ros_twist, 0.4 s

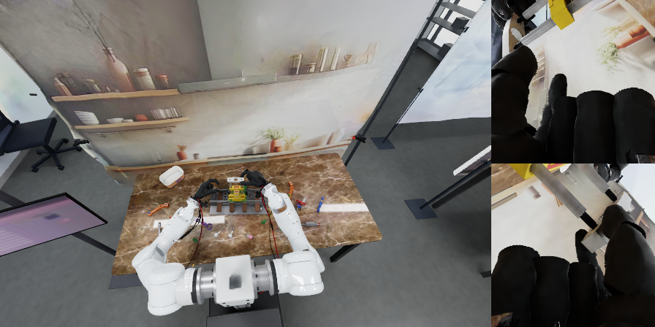R 520 -53 307, 7 100 2, -100 7 6, 21, tips 11 -125 206, 17 -157 189, -24 -127 100, -12 -128 91, 9 -120 81. L 527 86 249, -9 -96 25, 100 -10 -1, 27, tips -24 125 203, -13 155 194, -28 125 101, -16 123 93, 2 118 87. Camera -116 -40 1262, 62 -4 -79, -9 -100 -2

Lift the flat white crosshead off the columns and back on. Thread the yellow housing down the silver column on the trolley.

right_twist: {linear: {x: -0.001, y: -0.001, z: -0.022}, angular: {x: 0.00, y: 0.00, z: 0.00}}
right_gripper: {position: 0.000}
right_thumb: {thumb_x: 0.000, thumb_y: 0.000, thumb_z: 0.000}
right_index: {index_x: 0.000, index_y: 0.000, index_z: 0.000}
right_middle: {middle_x: 0.000, middle_y: 0.000, middle_z: 0.000}
right_ring: {ring_x: 0.000, ring_y: 0.000, ring_z: 0.000}
right_little: {little_x: 0.000, little_y: 0.000, little_z: 0.000}
left_twist: {linear: {x: 0.000, y: 0.000, z: 0.000}, angular: {x: 0.00, y: 0.00, z: 0.00}}
left_gripper: {position: 0.030}
left_thumb: {thumb_x: 0.000, thumb_y: 0.000, thumb_z: 0.000}
left_index: {index_x: 0.000, index_y: 0.000, index_z: 0.000}
left_middle: {middle_x: 0.000, middle_y: 0.000, middle_z: 0.000}
left_ring: {ring_x: 0.000, ring_y: 0.000, ring_z: 0.000}
left_little: {little_x: 0.000, little_y: 0.000, little_z: 0.000}
